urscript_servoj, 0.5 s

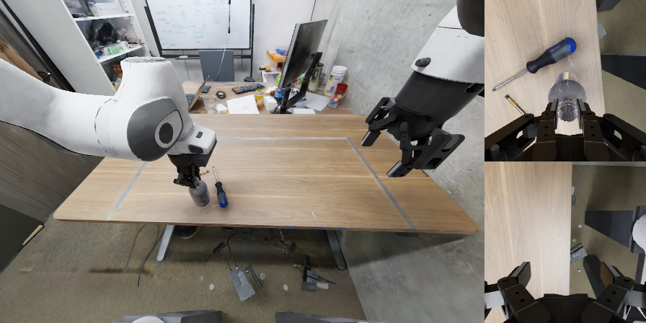R joints 0 -40 -1 -154 0 111 45, 323 -252 303, -4 1 -100, -100 0 4, 85. L joints -6 -10 -4 -158 -1 148 46, 382 185 137, 1 0 -100, -99 17 -1, 23. Camera 93 25 532, 69 2 -73, 2 -100 -1
servoj([0.0042, -0.6989, -0.0152, -2.6831, 0.0011, 1.9454, 0.7812]) # right
rq_move(0) # right
servoj([-0.0997, -0.1813, -0.0742, -2.7624, -0.0224, 2.5867, 0.7980]) # left
rq_move(186) # left

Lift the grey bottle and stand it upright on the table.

servoj([-0.0906, -0.3746, -0.0498, -2.6958, -0.0240, 2.3171, 0.8309]) # left
rq_move(255) # left
